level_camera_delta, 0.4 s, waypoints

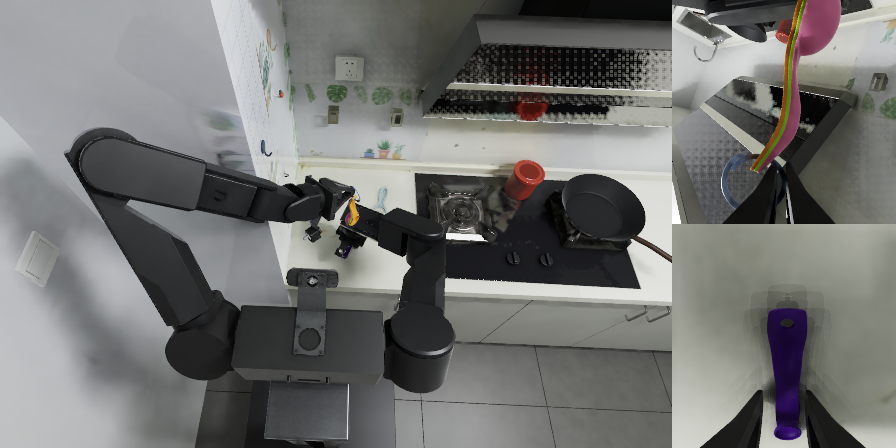R 71 1255 657, -1 100 0, -87 -1 49, 28. L 39 740 521, 79 39 47, -60 34 73, 6. Camera 1271, 1 86 51, 100 -1 0

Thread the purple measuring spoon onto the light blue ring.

R502488502498500501503 L500500500500500500494
